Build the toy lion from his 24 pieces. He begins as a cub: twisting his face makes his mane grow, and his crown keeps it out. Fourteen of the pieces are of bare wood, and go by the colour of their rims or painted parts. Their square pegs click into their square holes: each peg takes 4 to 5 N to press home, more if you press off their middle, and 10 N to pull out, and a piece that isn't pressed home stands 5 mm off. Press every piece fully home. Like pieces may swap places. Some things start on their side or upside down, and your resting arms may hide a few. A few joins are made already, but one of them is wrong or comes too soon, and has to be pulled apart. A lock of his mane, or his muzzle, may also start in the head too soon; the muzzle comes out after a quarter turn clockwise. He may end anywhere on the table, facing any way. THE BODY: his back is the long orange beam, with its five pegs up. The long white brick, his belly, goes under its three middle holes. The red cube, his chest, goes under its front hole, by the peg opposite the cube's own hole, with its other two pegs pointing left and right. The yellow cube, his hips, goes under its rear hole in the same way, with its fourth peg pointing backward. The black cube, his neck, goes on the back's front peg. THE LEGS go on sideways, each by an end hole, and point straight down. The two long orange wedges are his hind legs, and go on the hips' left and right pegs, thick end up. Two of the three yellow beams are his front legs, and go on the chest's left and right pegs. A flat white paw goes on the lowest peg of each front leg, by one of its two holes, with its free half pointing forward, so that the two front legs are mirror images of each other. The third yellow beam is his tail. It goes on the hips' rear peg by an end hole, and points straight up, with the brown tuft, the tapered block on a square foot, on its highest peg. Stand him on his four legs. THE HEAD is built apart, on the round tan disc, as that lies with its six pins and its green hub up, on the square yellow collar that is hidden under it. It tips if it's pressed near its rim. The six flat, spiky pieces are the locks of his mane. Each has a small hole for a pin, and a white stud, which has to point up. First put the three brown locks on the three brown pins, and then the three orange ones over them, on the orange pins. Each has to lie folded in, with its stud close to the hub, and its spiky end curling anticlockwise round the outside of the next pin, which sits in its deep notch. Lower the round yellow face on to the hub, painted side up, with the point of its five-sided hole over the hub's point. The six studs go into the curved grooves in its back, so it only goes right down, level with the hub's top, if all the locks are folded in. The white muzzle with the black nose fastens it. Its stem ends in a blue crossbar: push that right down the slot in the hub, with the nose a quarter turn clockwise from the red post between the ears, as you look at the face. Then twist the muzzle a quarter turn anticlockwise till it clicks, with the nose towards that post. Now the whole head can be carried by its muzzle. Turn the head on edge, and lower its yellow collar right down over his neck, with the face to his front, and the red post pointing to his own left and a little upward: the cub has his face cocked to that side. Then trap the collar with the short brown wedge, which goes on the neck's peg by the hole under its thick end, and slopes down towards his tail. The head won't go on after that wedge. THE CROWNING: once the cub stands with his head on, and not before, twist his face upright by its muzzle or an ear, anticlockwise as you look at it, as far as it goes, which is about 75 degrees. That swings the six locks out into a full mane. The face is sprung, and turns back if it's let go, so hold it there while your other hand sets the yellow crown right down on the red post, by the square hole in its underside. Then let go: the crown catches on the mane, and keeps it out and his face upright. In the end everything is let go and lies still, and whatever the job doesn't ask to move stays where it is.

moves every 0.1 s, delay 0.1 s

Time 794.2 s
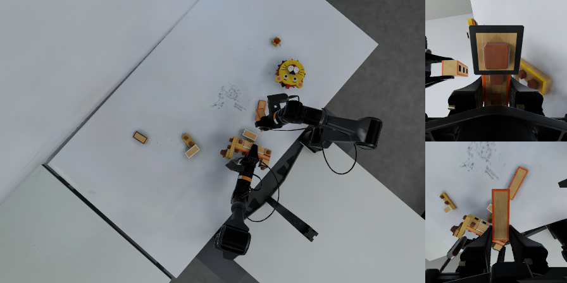C587 R546799280477596481595526516031 L541820263526525593478596481031

R466489488493520499490 L499495504
R466490487494520499490 L499495504
R467491487494519499490 L499495504
R476492490496514500490 L499495504
R478495490496512501490 L499495504
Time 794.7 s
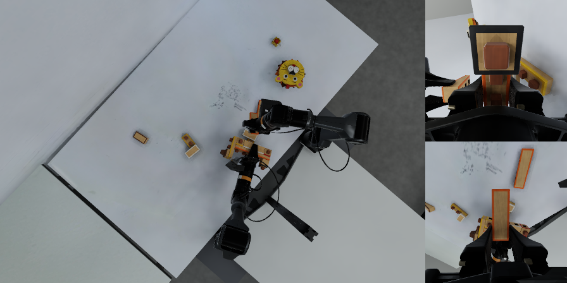C587 R535798276476595480597521487031 L541820263526525593478596481031

R480496490497510501490 L499495504
R479497490497509501490 L499496503
R482496492497507502490 L499498502
R485497493498505502490
R488499494498503502490
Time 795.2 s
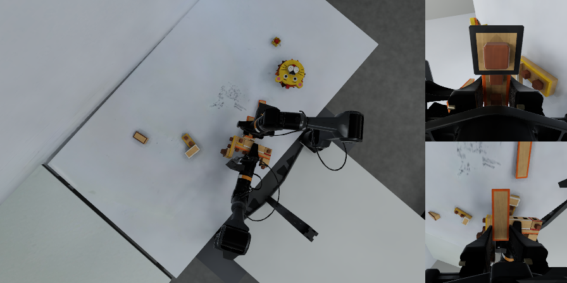C587 R531799273476595479595518474031 L541819264526523594479596482031

R488500493498503502490
R488501493498503502490
R489502492497502502490
R490502492497502502490
R492501493
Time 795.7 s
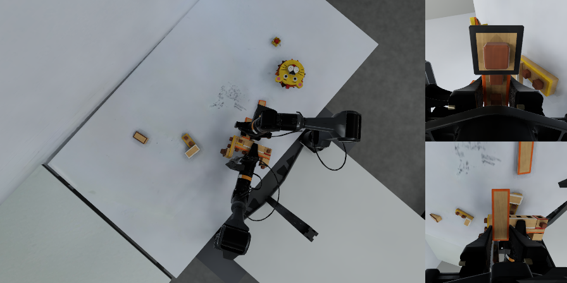C587 R529800272475595479594518469031 L541819264526523594479596482031

R494500494
R495499494
R495498494
R495498495
R495498495
R495498495
R495498495
R495498495
R495498495
R496498496
R496498497
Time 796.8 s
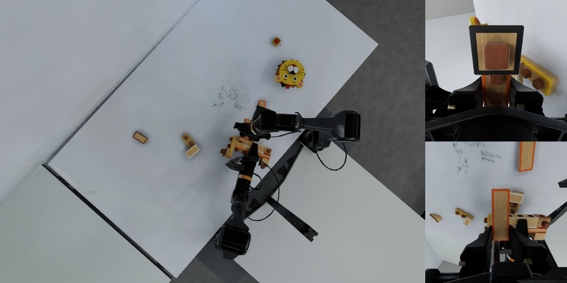C587 R528801271475594478593518468031 L541819264526523594478596482031

R497498499
R498497499
R498497500
R498497499
R498497500
R498497500
R498497500
R498497500
R498497500
R498497500
R499498500
hold
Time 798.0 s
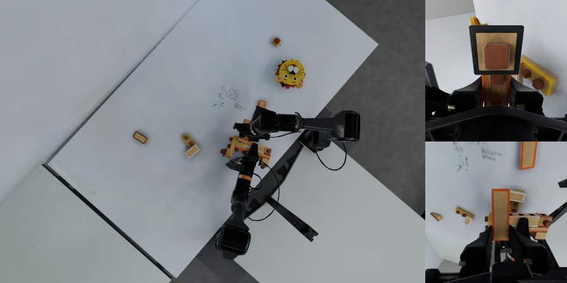C587 R527800271474594477593518468031 L541819264526523594478596482031

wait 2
R498502498499500500490
R497503496498501500490
R497504495497502500490
R497505495497502500490
R498505496
R500506498
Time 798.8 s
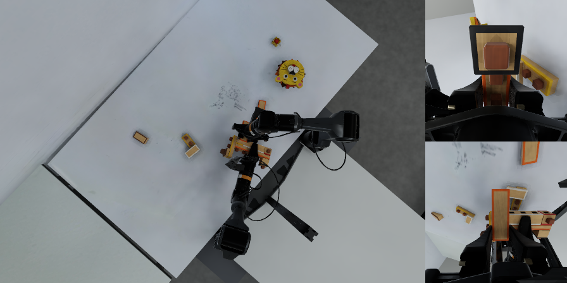C587 R526801269473593475592518466031 L541819264526523594478596482031

R501506499
R502507499
R502506499
R502506499
R502505499
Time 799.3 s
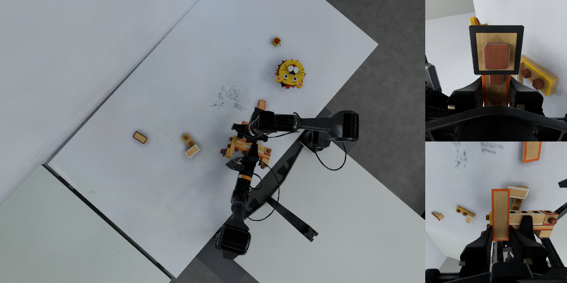C587 R525801269472593475592518466031 L541819264526523594478596482031

R503505499
R503505499
R503505499
R502504499
R502504499
R502503500
R502503500
R502503500
R502503500
R501503500
R501502500
R501502500
R501502500
R501502500
R501502500
R501502500
R501502500
R501502500
hold
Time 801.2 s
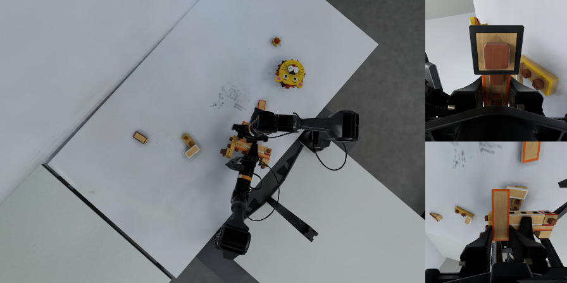C587 R526802269473593475592517466031 L541819264526523594478596482031

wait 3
R499500500
R497501499
R498502499499500499490
R498502499
hold
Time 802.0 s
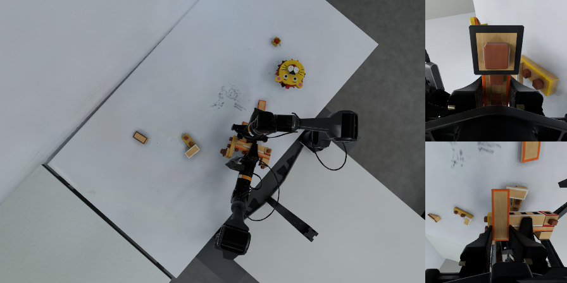C587 R526803269474593474593516466031 L541819264526523594478596482031

R498501500
R498502501500500499490
R498502501
R499502501
L500497500
L500497500
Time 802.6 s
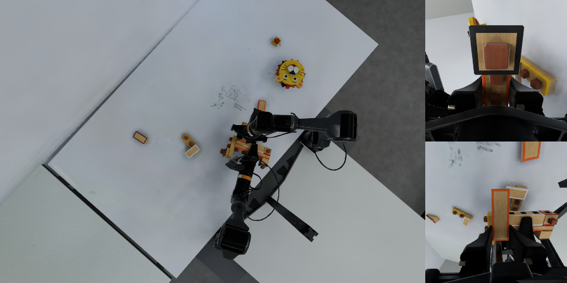C587 R525804268475593474593515466031 L541820264525524594478596481031

L500497500
L500497500
L500497500
L500497500
L500497500
L500497500
L501497500
L501497500
L501497500
L501497500
L501497500
L501498500
L501498500
L501498500
L501498500
L501498500
L501498500
L501498500
L501498500
L501498500
L501498500
L501498500
R500502501 L501498500
R500504502500500502490 L501498500
R500504502
R501504502
R502504502 L501498501
R503503502 L502497502
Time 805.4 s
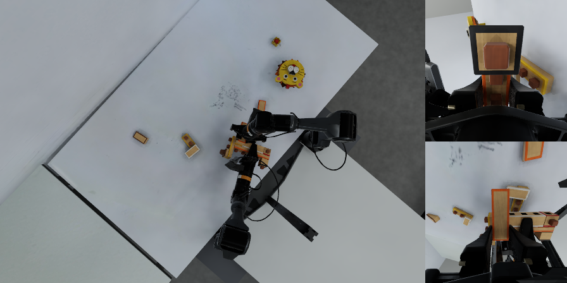C587 R525805269474593474593516466031 L540820263525525594479596481031

R503503502 L501497502
R503504503 L501497502
R501503502 L501497502
R500503500 L502497502
R500503500 L502497502
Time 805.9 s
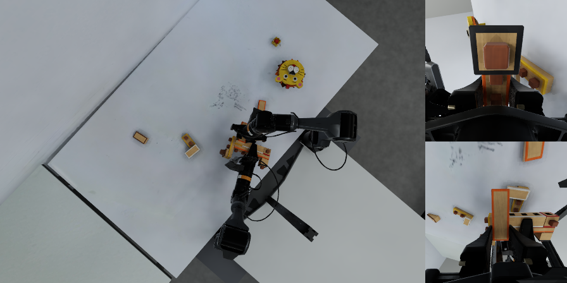C587 R525805269474593473593516466031 L540820263525525594479596481031

R500503500 L502497501
R500503500 L501497501
R500503500 L502497502
R500502500 L502497502
R500502500 L501497502
R500502500 L501497501
R500502500 L501497501
R500502500 L501497502
R500502500 L501497502
R500502500 L502497501
L502497502
L502497502
L502496502
L502496502
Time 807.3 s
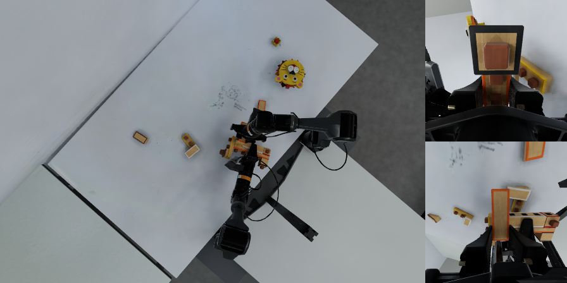C587 R525805269473593474592517465031 L540821263524525594479596480031

R501498500 L502496502
R502495501 L502496502
R502494502 L502496502
R502492503 L502496502
R502490503 L502496502
R502489503 L502496501
R502488503 L502498501
R502488503
R502488503501499501490
R502488503
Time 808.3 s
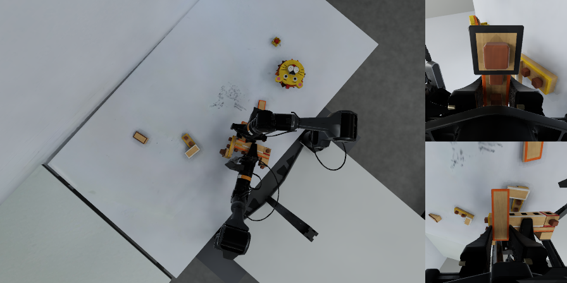C587 R525804269474593473592516465031 L540819264525523594479596482031

R502491502 L501502499
R501495500499500501490 L501503499
R500497500 L500503499
R501498500 L500503499
R501500499 L500503499
R501501499499499500490 L500503499
R501501499 L500502499
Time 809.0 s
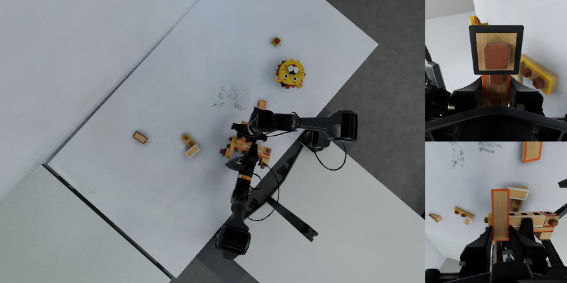C587 R525803269474593474592516465031 L541819264525523594478596482031

hold
R501501498
R501501497
R501501498
R501500499
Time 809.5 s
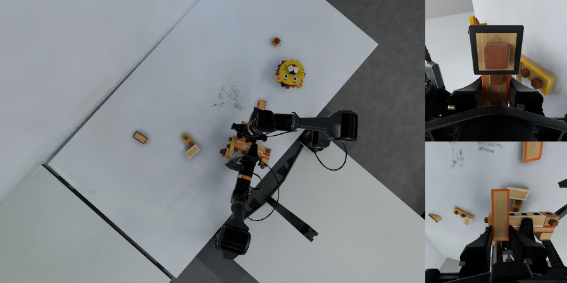C587 R525804269473593473592517465031 L541820264525524594478596481031

hold
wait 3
R501497499499499501490
R501495499
R501494499500499502490
R501492499
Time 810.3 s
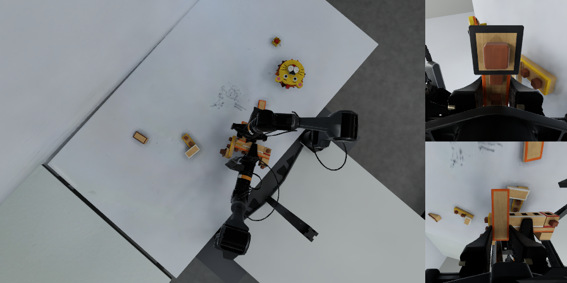C587 R525804269473592473592517466031 L541820264525524594479596481031

R502492499500500503490
R502492499 L500502500
R501493499 L500503500
R500494499 L499504500
R500494499 L499504500
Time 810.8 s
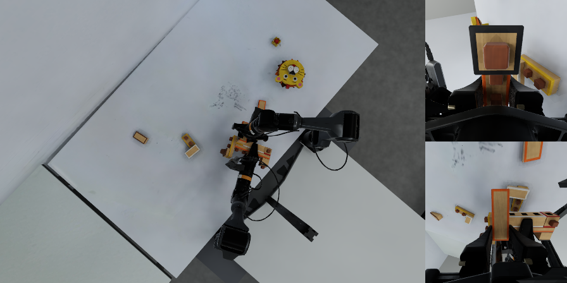C587 R526803269472592473592518466031 L541818264526522594478596483031

R500494500 L499504499
R500495500 L499504499
R500495499 L499504500
R500495499 L499504500
R500494499 L499504499
R500495500 L499504500
R500495500 L499504500
R500495499 L499504500
R500495499 L499504500
R500495500 L499504500
R500495500 L499504500
R500495500 L499504499
R500495500 L499504499
R500495500 L499504500
R500495500 L499504500
R500496500 L499504499
R500497500 L499504499
R499497500 L499505499
R499498500 L499505498
R499498500 L498506498
R499498500 L498506498
R499498500 L498506498
R498498500 L497506499
R498498500 L495506499498498500490
R499498500 L494506499498498500490
R499498500 L493506500498498500490
R498498500 L493506500498498500490
R498499500 L493506500498498500490
R498498500 L494506499497498500490
R499499500 L494506499497498500490
L494507499497498500490
R498499500 L494507499497498500490
L494507499497498500490
L494507499497498500490
L494507499497498500490
L495506499497498500490
L496506499
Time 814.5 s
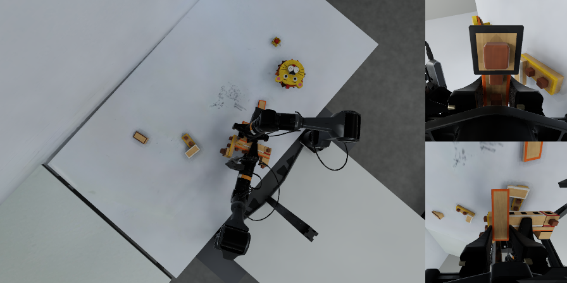C587 R526802269471592473592519466031 L541818265525521594478596484031

L497506499
L497505499
L497505499
L497505499
L497505499
L497505499
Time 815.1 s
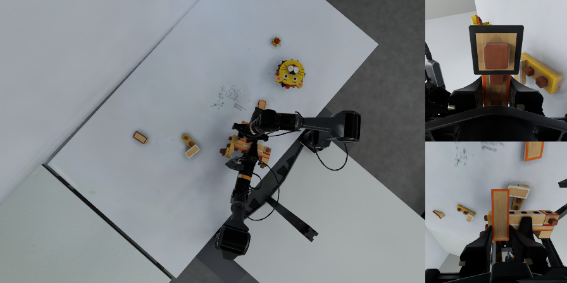C587 R525801269470591473592520466031 L540818265525522594478596484031

L498504499
L498504499
L498504499
L498504499
L499504499
L499504499
L499503499
L499503499
L499503499
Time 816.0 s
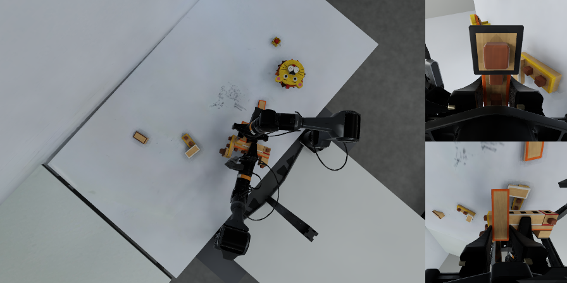C587 R525801269470591473592520466031 L540818265524522594478596483031

L499503499
L499503499
R499501501 L499503499
R498503502 L500503499
R498504502500500499490 L499503499
R498505502500500498490 L500502499
R499504501 L500503499
R499504501 L500503499
R500504501500500499490 L500502499
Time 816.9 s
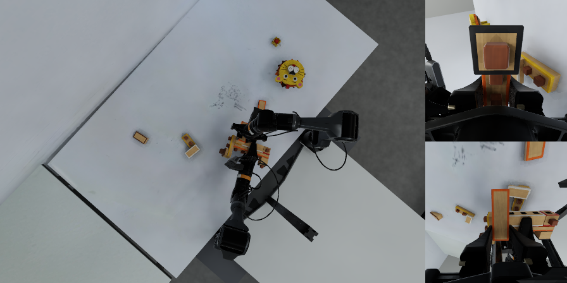C587 R525803269472592473592518466031 L540819265524523594478596482031

R500505501
R500504501
R500503501
R501503501
R501503501
R501503501
R501503501
R501503502
R500503501
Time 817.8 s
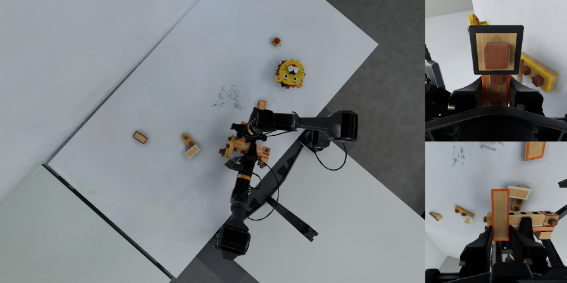C587 R525803269472592472592517466031 L540819264524524594478596482031

R500502501
R501502500
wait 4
R500502500500500499490
R500503500
R501504500
R501504500500500498490
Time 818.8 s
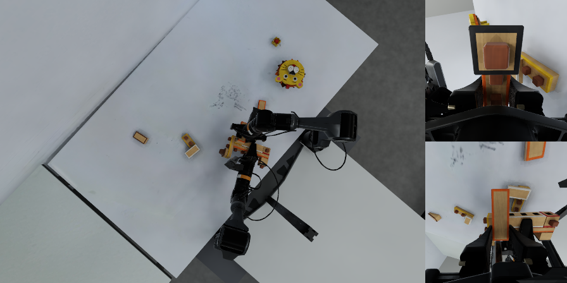C587 R525804269473592472593517466031 L540819264524523594478596482031

R500504500
R501504500
R501503501
R501502501
R501502501
R501502501
R501502501
R501502500
hold
R500506499500499499490 L503488503505501501490
R500509498 L506479505509503501490
R500511497500498499490 L508474506511503502490
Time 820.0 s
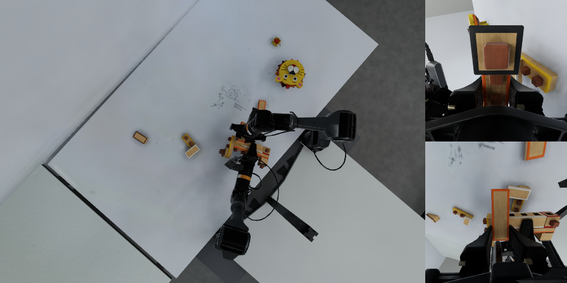C587 R524805269474592472593516466031 L540819264524524594478596482031

R500511498 L507474506511503502490
R501510499 L509469507513504502490
R503510500501500497490 L510464507515504502490
R503509500501500497490 L510464507516504502490
R502511499501500497490 L511461507517504503490
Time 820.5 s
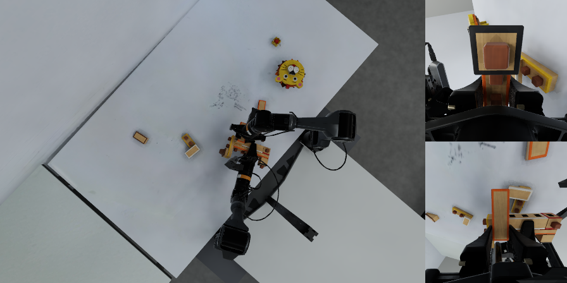C587 R524806269474592472593517467031 L540819264524523594478596482031

R502513499500500497490 L511459507518505503490
R502515499500500497490 L512457508519505503490
R502516498499500496490 L513454508520505503490
R503517498499500496490 L514450508521506503490
R503517498499499496490 L514448508522506503490
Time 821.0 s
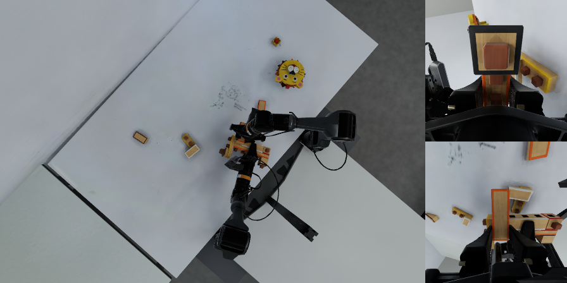C587 R524807269474592472593517467031 L540820264524524594478596482031

R503517498499499496490 L514448508522506503490
R503517498500499495490 L514447508522506503490
R503516498500499495490 L514447508522506503490
R503516499500499495490 L514447508523506503490
R503515499499500496490 L514447509523506503490
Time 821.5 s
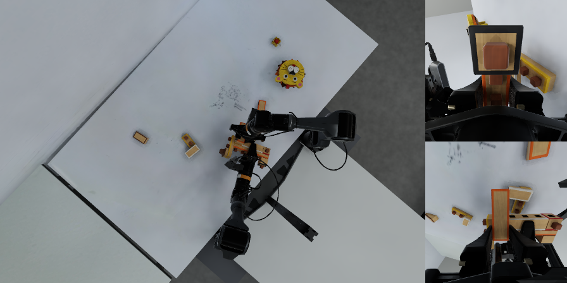C587 R524807269474592472593517467031 L540820264524524594478596481031

R503515498499500496490 L514446509523506503490
R503515498500499496490 L514446509523506503490
R503515498500499496490 L514446509523506503490
R503515499500500496490 L514446509523506503490
R503515499500500496490 L514446509523506503490
R503515499500500496490 L514448508522505503490
R503515498499500496490 L513450508522505503490
R503517498499500495490 L512452508521505503490
R503517498499499495490 L512454507520505502490
R503517498500499495490 L512454507520505502490
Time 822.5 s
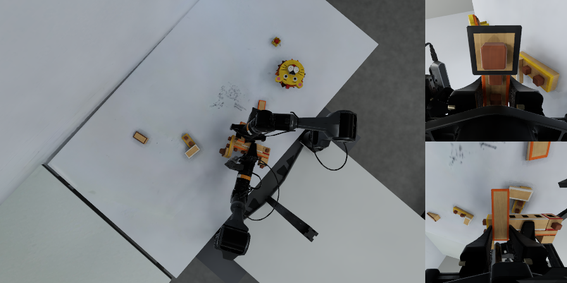C587 R524806269472592472593518467031 L540819264524523594477596482031

R503517498500499495490 L512455507520504502490
R504513499499501497490 L509466506515503501490
R504511499499502499490 L506474505511502500490
R505511500499502499490 L505478505509501500490
R502509500500502499490 L503484504507500499490
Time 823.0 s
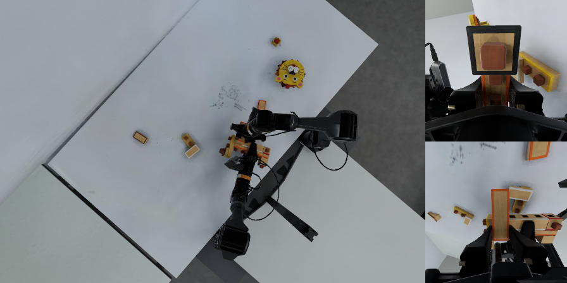C587 R524806269472592472592518467031 L540819265525523594476595483031

R501506499 L501487503505499498490
R500504499501500497490 L500490502504499498490
R499503500 L499493502503499498490
R499502499502500498490 L499496501502498497490
R498501499 L498500500500498497490
